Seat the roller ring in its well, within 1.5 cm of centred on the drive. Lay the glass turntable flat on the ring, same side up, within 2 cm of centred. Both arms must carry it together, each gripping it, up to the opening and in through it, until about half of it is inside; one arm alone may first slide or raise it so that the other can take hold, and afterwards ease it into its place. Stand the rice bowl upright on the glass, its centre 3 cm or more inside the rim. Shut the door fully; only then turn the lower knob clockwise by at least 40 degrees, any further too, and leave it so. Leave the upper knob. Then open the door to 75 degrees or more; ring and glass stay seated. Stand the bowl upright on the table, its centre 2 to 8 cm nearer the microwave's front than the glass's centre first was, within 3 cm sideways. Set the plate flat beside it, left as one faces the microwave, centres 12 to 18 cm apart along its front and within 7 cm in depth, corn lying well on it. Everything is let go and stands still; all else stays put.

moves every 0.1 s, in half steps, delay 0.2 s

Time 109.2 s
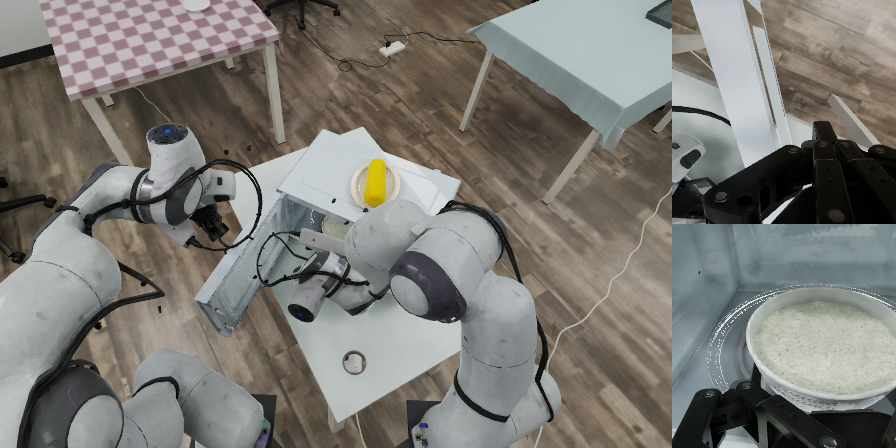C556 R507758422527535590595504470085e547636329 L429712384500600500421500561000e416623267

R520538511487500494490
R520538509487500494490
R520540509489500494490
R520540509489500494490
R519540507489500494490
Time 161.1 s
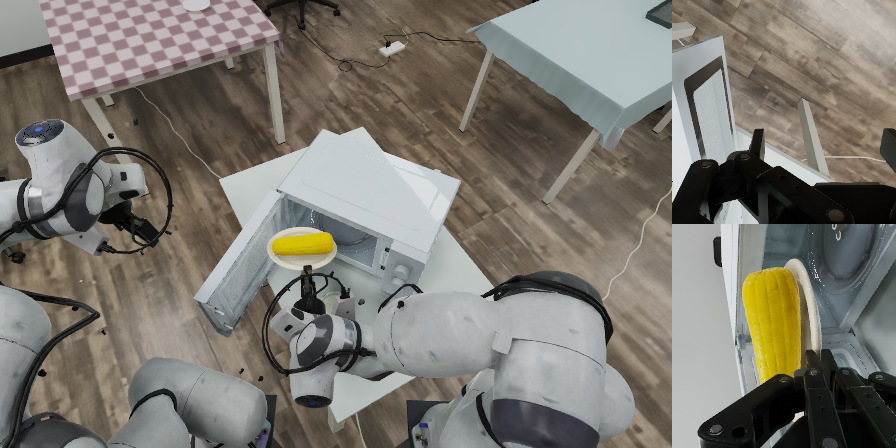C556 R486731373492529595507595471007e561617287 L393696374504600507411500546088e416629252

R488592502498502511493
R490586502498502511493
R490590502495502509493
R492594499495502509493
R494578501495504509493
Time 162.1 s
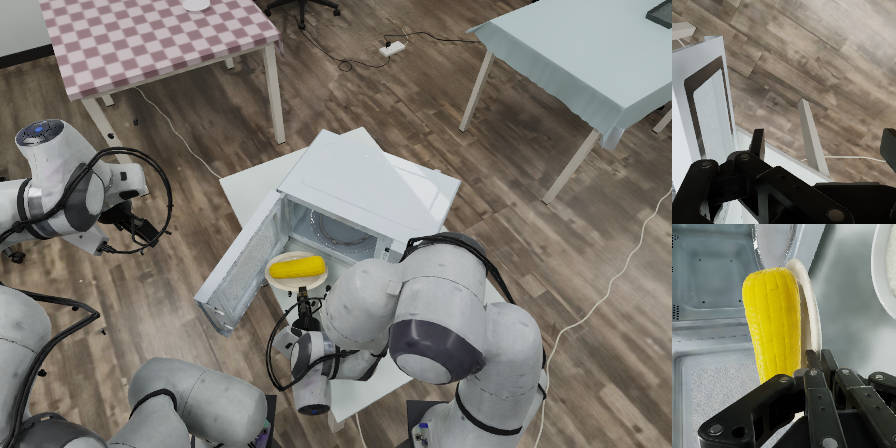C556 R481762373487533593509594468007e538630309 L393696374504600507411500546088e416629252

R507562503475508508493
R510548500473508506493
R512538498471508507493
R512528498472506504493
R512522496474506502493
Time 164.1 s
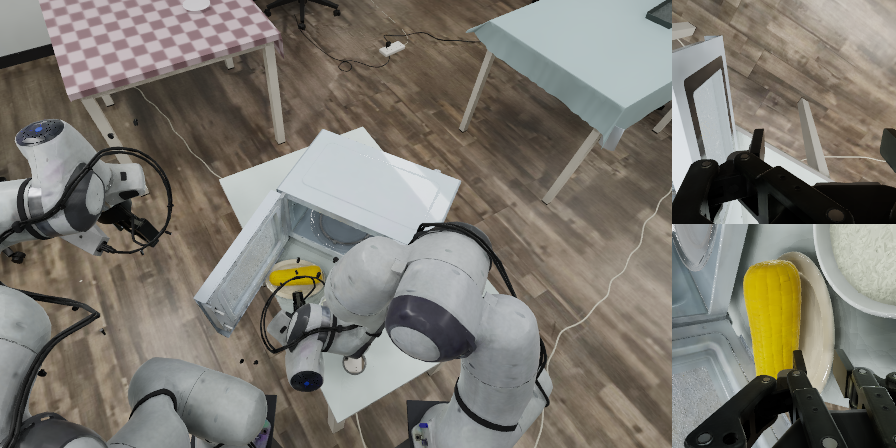C556 R478771371489558580511581443028e543628311 L393696374504600507411500546088e416629252

R540360435492508503540
R540394447493508505540
R540436457495506505533
R539482463493508505519
R535510466490510504507
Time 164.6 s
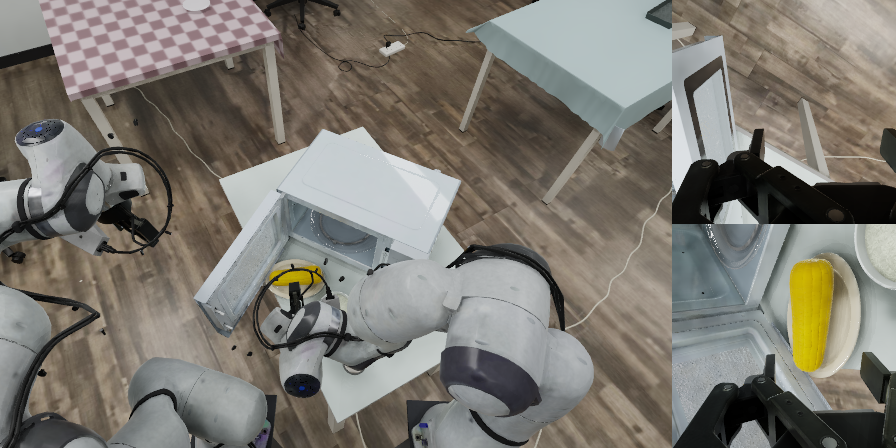C556 R479749365489558581511581443081e554620297 L393696374504600507411500546088e416629252

R527520467488510504500
R523518470488510504500
R518512475491508506500
R514504484495506505500
R509496492497504505500
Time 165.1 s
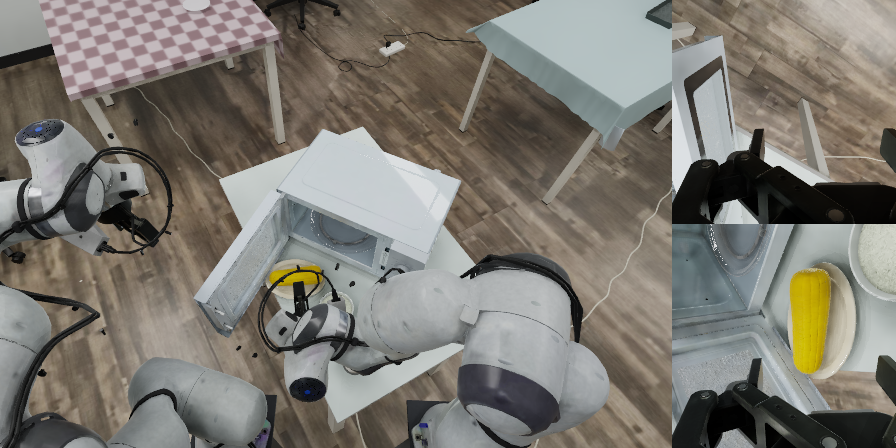C556 R482751362491561579510579440088e557618292 L393696374504600507411500546088e416629252

R506494497
R504494501
R502496502
hold
hold
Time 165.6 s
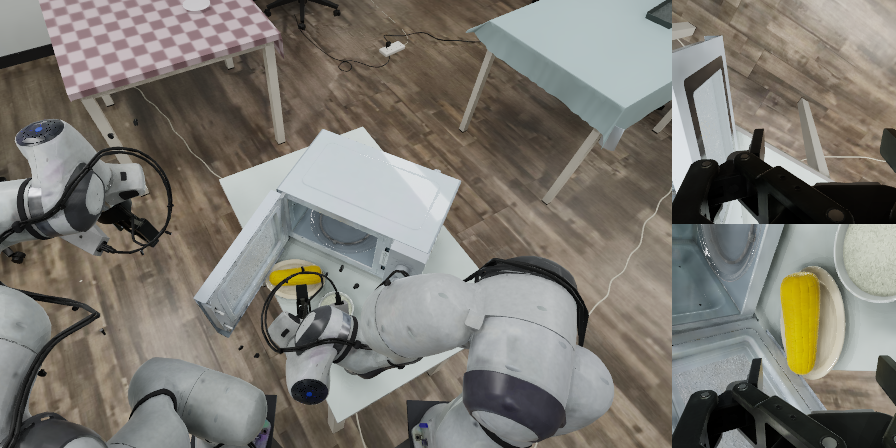C556 R483750361491561578507579439088e558618291 L393696374504600507411500546088e416629252

hold
hold
hold
hold
hold
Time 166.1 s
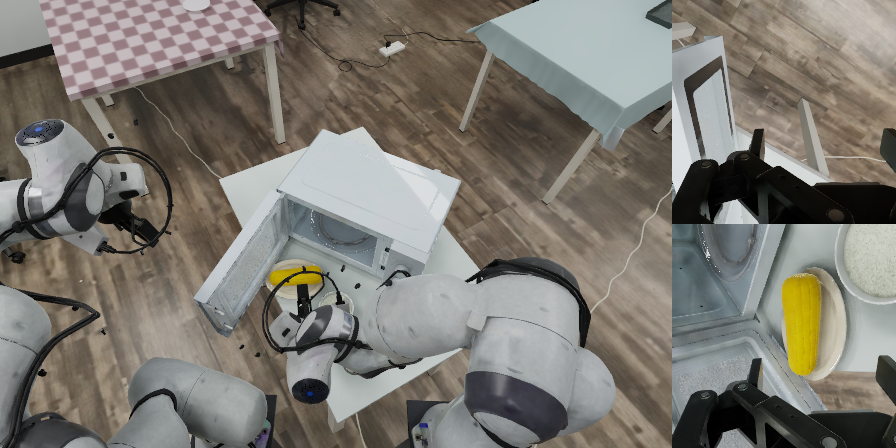C556 R483750361491561578507579439088e558618291 L393696374504600507411500546088e416629252

hold
hold
hold
hold
hold
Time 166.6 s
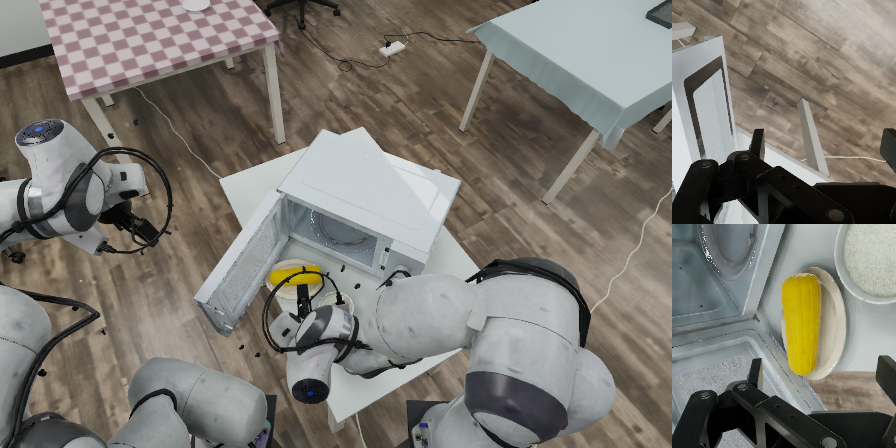C556 R483750361491561578507579439088e558618291 L393696374504600507411500546088e416629252

hold
hold
hold
hold
hold
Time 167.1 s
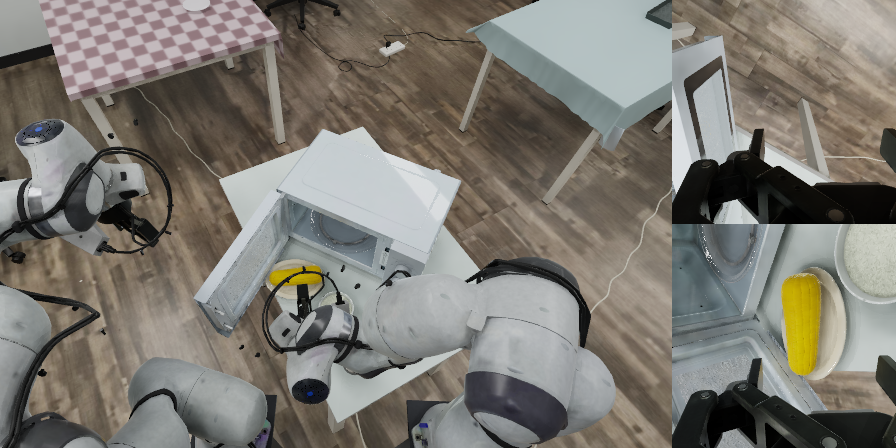C556 R483750361491561578507579439088e558618291 L393696374504600507411500546088e416629252

done
